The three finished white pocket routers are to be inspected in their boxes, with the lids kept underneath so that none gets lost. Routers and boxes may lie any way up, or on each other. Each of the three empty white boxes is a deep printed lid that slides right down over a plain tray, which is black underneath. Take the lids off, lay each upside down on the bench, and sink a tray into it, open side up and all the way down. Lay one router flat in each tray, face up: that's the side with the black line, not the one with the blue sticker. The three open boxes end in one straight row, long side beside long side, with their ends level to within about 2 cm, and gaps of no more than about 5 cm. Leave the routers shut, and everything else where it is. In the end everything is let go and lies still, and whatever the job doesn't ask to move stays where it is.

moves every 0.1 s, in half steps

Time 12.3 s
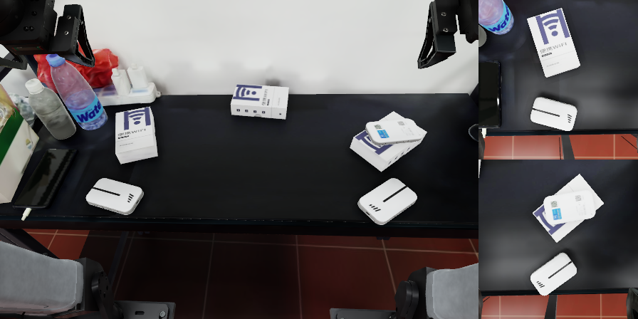C549 R571564340502592539600502491098 L432559345502589546600500496098

R490510511501492502500
R481518522504484502500
R465532542507472503500
R452538559512460504500
R461524554512466504500
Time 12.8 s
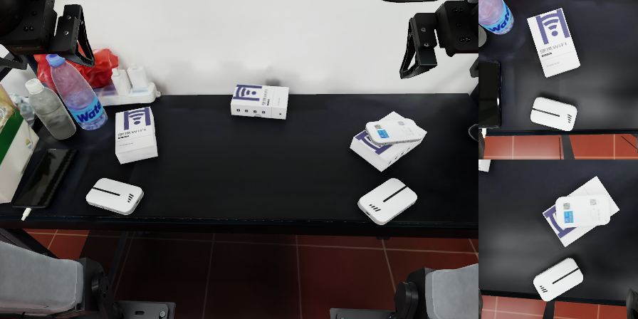C549 R567570343497592538600503502098 L432559345502589546600500496098

R460524559515464505500
R454524565519460504500
R456522557517462504500
R452526562517460504500
R449526569519456504500
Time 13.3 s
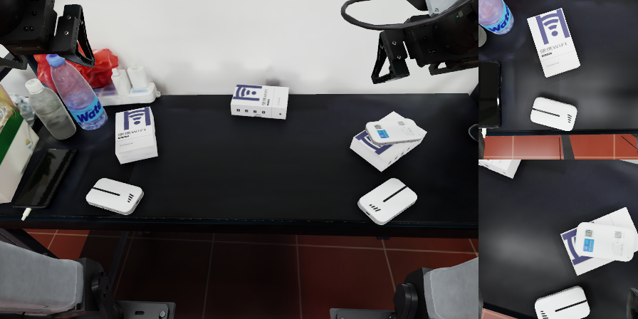C549 R561576353487590542597503523098 L432559345502589546600500496098

R454522558518462505500
R452526562518458505500
R448526567519456507500
R451522557518460505500
R446524561518458505500
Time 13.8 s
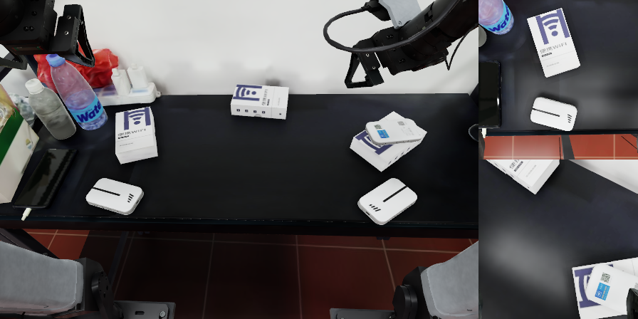C549 R554583362476587543590503543098 L432559345502589546600500496098

R444520565520454506500
R450514556520460506500
R447514562520458506500
R445508569525454505500
R449502561522460505500
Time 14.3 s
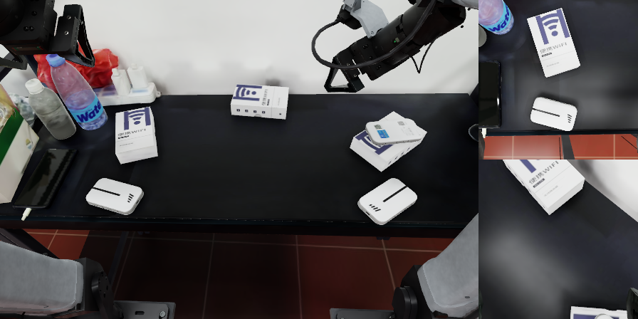C549 R546591373465584542577501564098 L432559345502589546600500496098

R447506565523456506500
R445508566523454506500
R450502559522460508500
R446514556519456507500
R442518554517454508500
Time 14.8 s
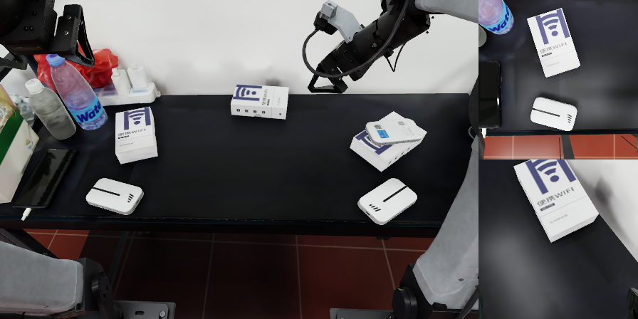C549 R540596383455581539562497578098 L432559345502589546600500496098

R447510551517460508500
R442520547515456509500
R440524543513452509500
R448516538511460510500
R445528533508460509500
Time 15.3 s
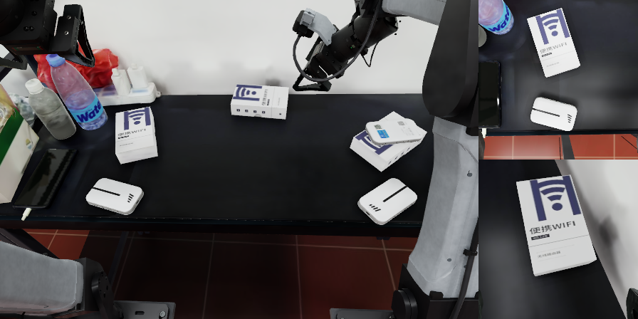C549 R532603396445577532540490591098 L432559345502589546600500496098

R445530526506460510500
R449524528508464509500
R451526520505472508500
R458524508503478508500
R460518509503484508500
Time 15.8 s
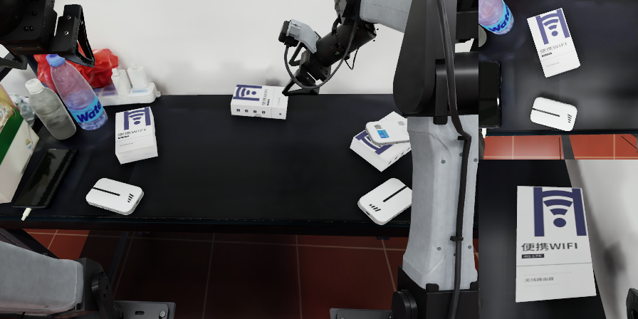C549 R525610402440575527525486596098 L432559345502589546600500496098

R463516509503486508500
R468514509503488508500
R473508510503490508500
R475506506503494508500
R478506502500496507500
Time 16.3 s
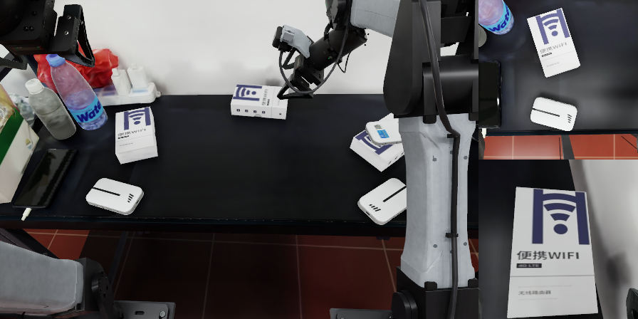C549 R522613403439575526522485596098 L432559345502589546600500496098

R477512501499496506500
R476518496494498506500
R480522494494498506500
R484522494492500505500
R487520494492500505500
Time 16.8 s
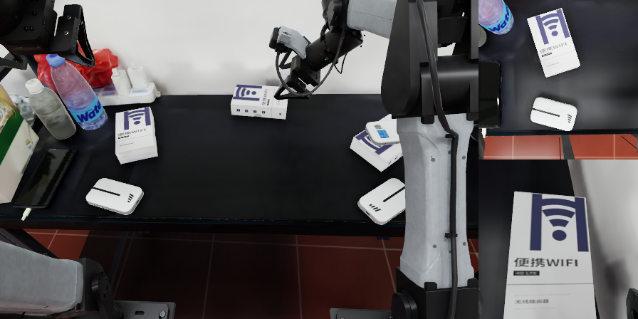C549 R521613404439574526521483596098 L432559345502589546600500496098

R488516496493500504500
R488514493493498504500
R488514493493498504500
R488516493493498504500
R488516493493498504500
R488514493493498504500
R488516493493498504500
R488516493493498504500
R488516493492498505500
R488516493493498504500
R488514493493498504500
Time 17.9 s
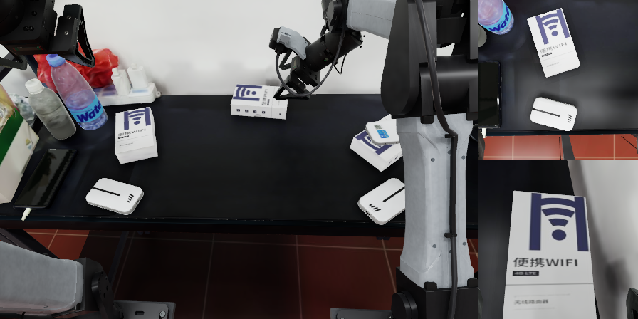C549 R521614404439574526521483596098 L432559345502589546600500496098

R488512493493498504500
R488512493493498504500
R488512493493498504500
R488512493493498504500
R488512493493498504500
R488510493494498506500
R490504495496500505500
R492498495
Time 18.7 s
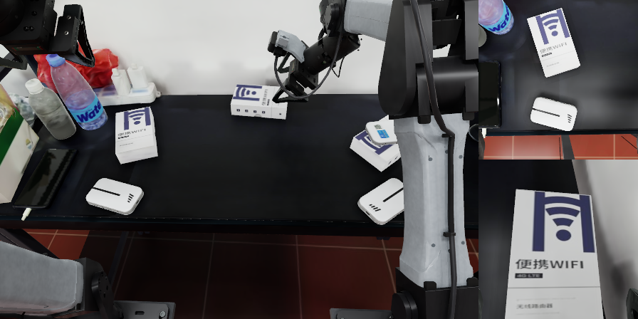C549 R520616404438575525521485597098 L432559345502589546600500496098

R495496496
R496496498
R496496498
R496496498
R496496498
R496496498
R494498499
R491498501
R487500506500498504500
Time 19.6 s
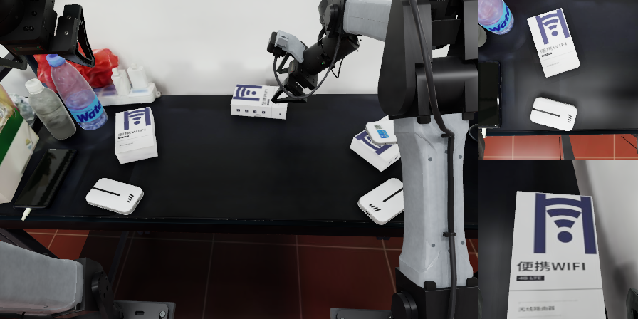C549 R519616403437574524521486597098 L432559345502589546600500496098

R482502512503498505500
R478504517504498507500
R476500522507498507500
R476500522506498506500
R477502524506498506500
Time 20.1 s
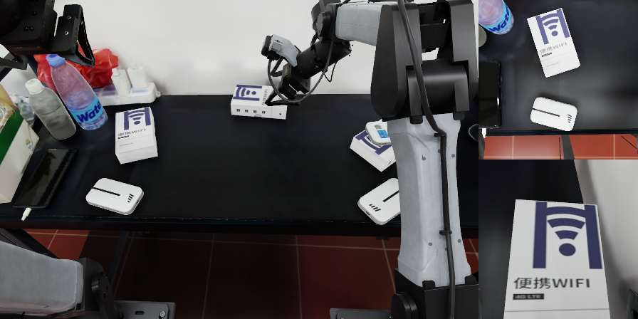C549 R515619405435573523520487597098 L432559345502589546600500496098

R481512519
R484522513503500501500
R487530509499502498500
R488538503
R494536502
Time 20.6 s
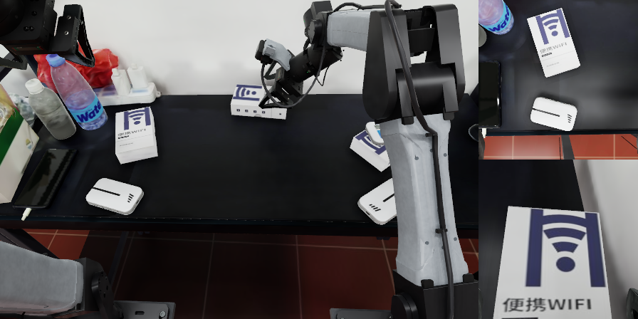C549 R512623406434572523520487597098 L432559345502589546600500496098

R495534503
R494528509
R497522509
R495524508
R496526505
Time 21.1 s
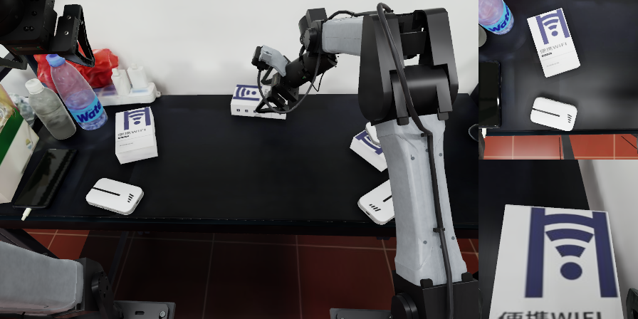C549 R510626406434571523520487597098 L432559345502589546600500496098

R496526505
R496528505498502494500
R494528506498502494500
R497524507500502496500
R501514509501502494500
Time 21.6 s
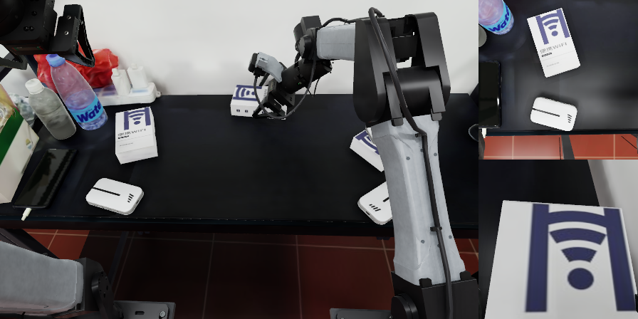C549 R508630406434572521519489598098 L432559345502589546600500496098

R502508511504504495500
R504506509504504495500
R504506509504502495500
R504506507
R506506506
R506506506
R506506506
R506506506
R506506506
R506506506
R506506506
R506506506
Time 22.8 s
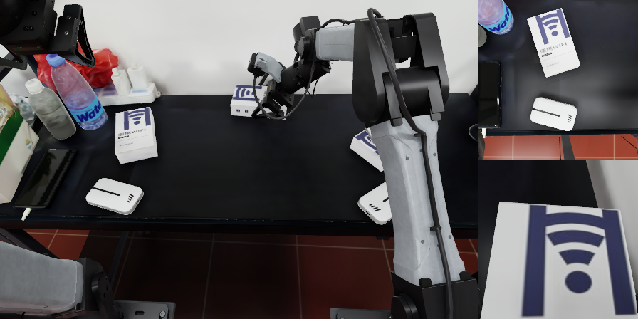C549 R508630406434572522519488597098 L432559345502589546600500496098

R506506506
R504506507
R503504505
R502502503
R500500504
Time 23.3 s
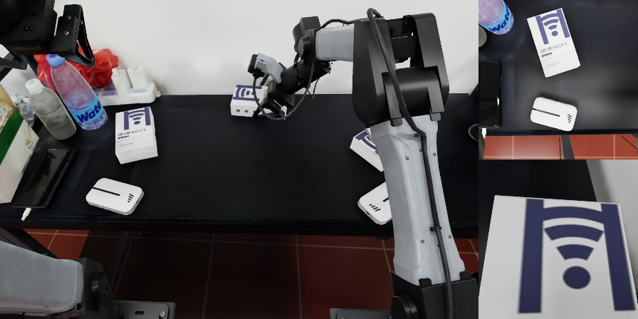C549 R508631407435573522520488597098 L432559345502589546600500496098

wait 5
R499498503
R499496503
R499494503
R499496503
R499496503
R501496502
R501496502500500500494
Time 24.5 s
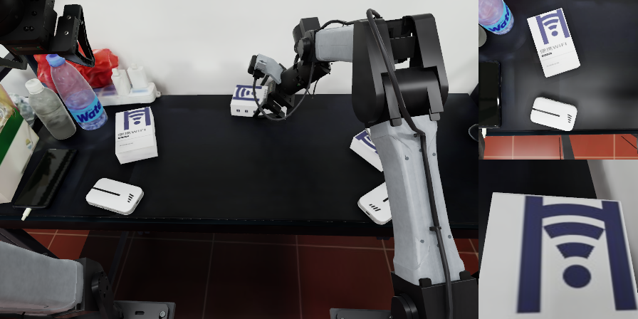C549 R508631407436573522520488597098 L432559345502589546600500496098

R498496501500500500494
R498496501500500500488
R500498500500500500488
R500498500500500500488
R500498500500500500494
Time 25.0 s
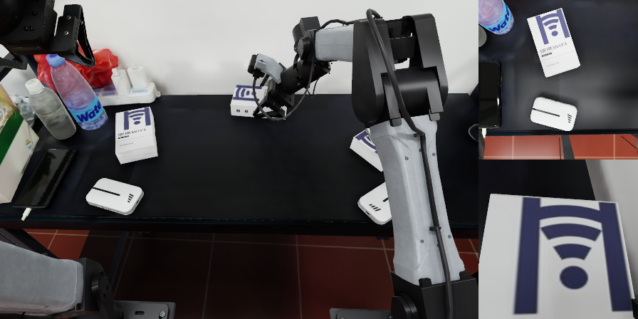C549 R508631407436573523520487597088 L432559345502589546600500496098

R500498500500500500494
R509482499503506501494
R516466499507514500504
R532468487507528500500
R547472477506540501500
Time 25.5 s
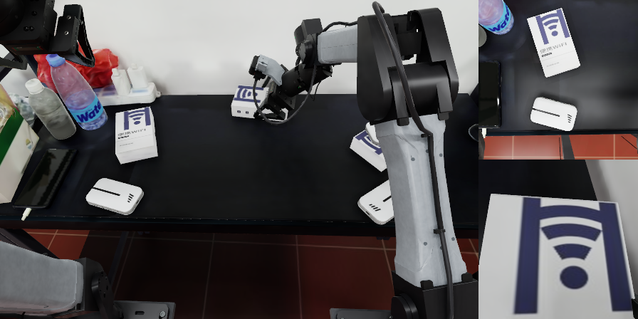C549 R510631404437573527526487596088 L432559345502589546600500496098

R559474477506550501500
R563474483507558500500
R571474488507562500500
R575476487507566500500
R579478490507568500500
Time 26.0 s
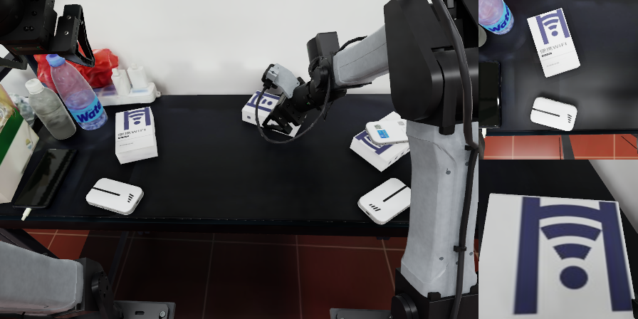C549 R518631395448574544553487584088 L432559345502589546600500496098

R578480488507568500500
R577480486507566500500
R575482483507566500500
R567486486507558500500
R557490489507548500500
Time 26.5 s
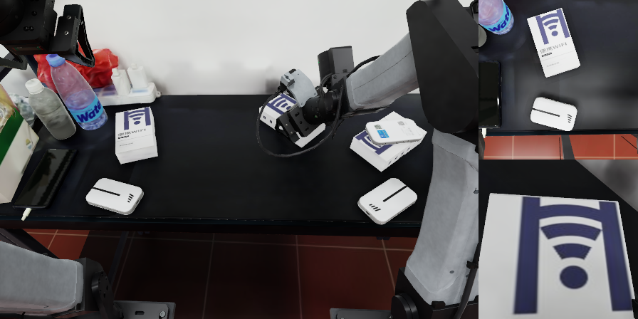C549 R528631389466573559577486562088 L432559345502589546600500496098

R543488496504534500500
R533486496502524499500
R525460503503516498500
R522434508506512498500
R519412507506510498500
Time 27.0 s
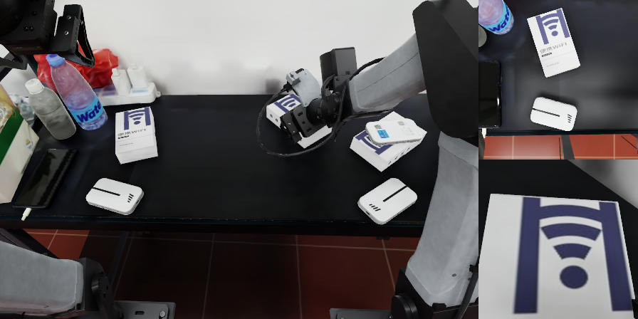C549 R531630388472574561583486554088 L432559345502589546600500496098

R514392510510508501500
R506378510511506502500
R502378503511506502500
R477402491506506501500
R455424479
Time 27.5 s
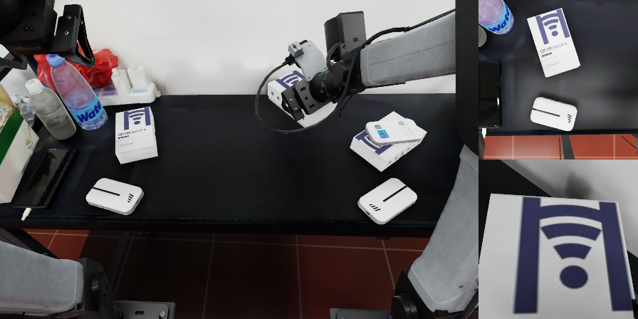C549 R529614389474573563584484553088 L432559345502589546600500496098

R438458471498504501500
R443476470
R460482478501508502500
R476482485504510502500
R484484486504510502500
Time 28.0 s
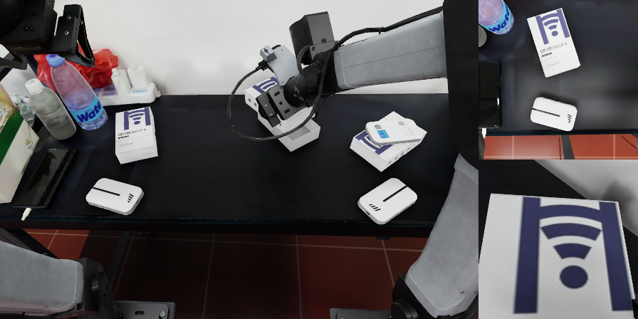C549 R518614384473576559582486555088 L432559345502589546600500496098

R488480489506510501500
R488474493507508503500
R490470495509506503500
R492468498509506503500
R492468498509506503500
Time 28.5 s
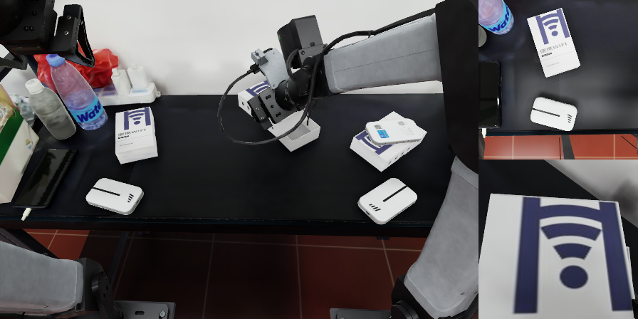C549 R513615382474577559583486554088 L432559345502589546600500496098

R490464499509506503500
R492464503510506505500
R498464504510506505500
R502464506510506505500
R504464507509506503500
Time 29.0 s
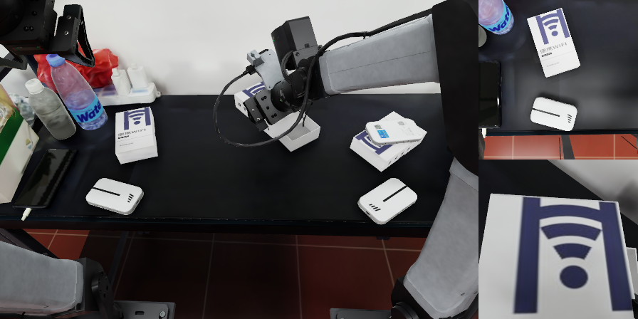C549 R512615381475577559583486554088 L432559345502589546600500496098

R503464505509504503500
R503464505510504505500
R502464506510504505500
R502462506510504505500
R502464506510504505500
R502464506510504505500
R502462506510504505500
R502464506510504505500
R502464506512504504500
R502464506512504504500
R502464506510504505500
R504464507510504505500
R504464507510504505500
R504464507510504505500
R504462507512504504500
R504464507511504502500
R504464507511504502500
R503464508510504505500
R502464506510504505500
R502464506510504505500
R504464507510504505500
R503464505510504505500
R503466501506504510500 L512508504500500493500
R504468495501504516500 L523514506500498486500
R506458491498510530500 L544528512500498471500
R507446486494512539500 L560534519502496458500
R510432489495516551500 L576536525502496448500
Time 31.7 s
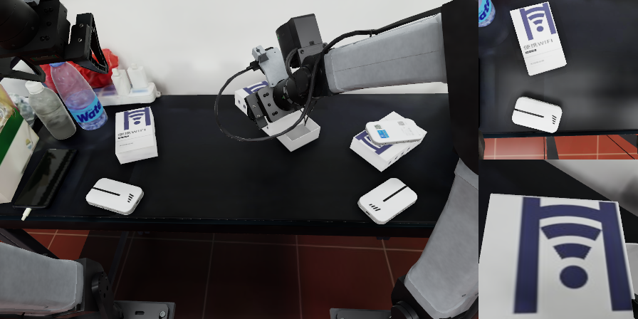C549 R512612380469576557586497551088 L437564346511590543599488499098

R508424490495518555500 L583530530506494444500
R505430485493518559500 L589528531509494440500
R501436483493518559500 L589526531509492440500
R501440483493518559500 L590522533509492437500
R501438487494518561500 L589520535509492437500
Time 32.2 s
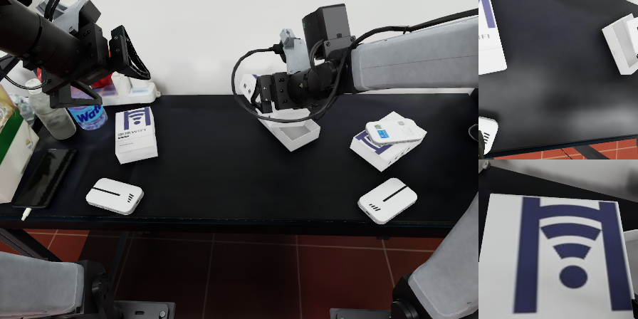C549 R513606378455570556588525540088 L449574349535583543591459504098

R502438489494518561500 L589518535509494437500
R502438489495518563500 L589516538511494436500
R502442489497516562500 L589512538511494436500
R500444488497516562500 L587510539512494438500
R501444490498516560500 L587508539512494438500
